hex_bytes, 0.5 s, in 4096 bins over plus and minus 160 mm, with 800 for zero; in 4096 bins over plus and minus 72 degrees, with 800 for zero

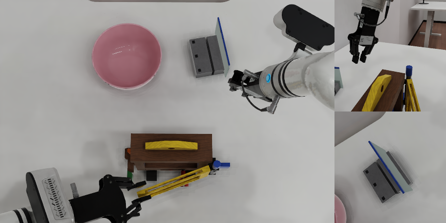R 145 829 276, -24 95 22, 89 31 -33, 20. L -48 805 73, 81 50 30, 35 0 -94, 19. Camera 950, 0 96 27, 100 0 0

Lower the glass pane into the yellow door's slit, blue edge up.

A2F73192F75C99C500B0C800800800800800800B06
